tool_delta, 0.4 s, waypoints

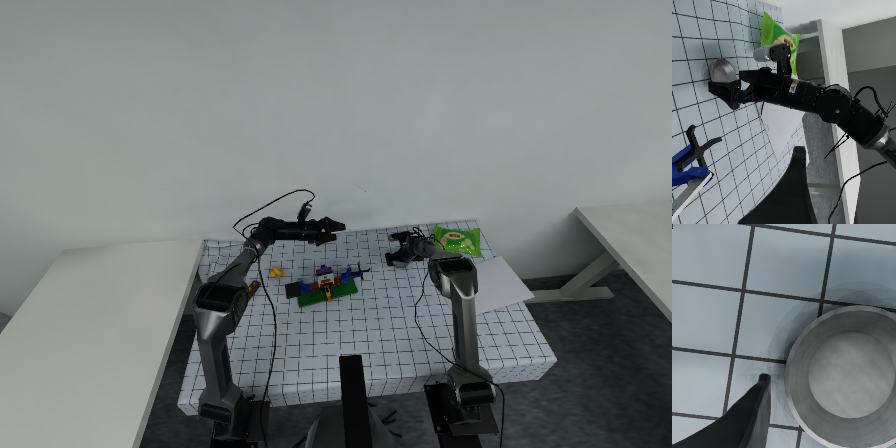R 245 955 633, -5 95 32, 99 0 17, 98. L -16 673 561, 91 34 24, 39 -90 -19, 68. Camera 984, -2 75 66, 100 3 0

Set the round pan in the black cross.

R505499505500502499488 L500499500500500500499
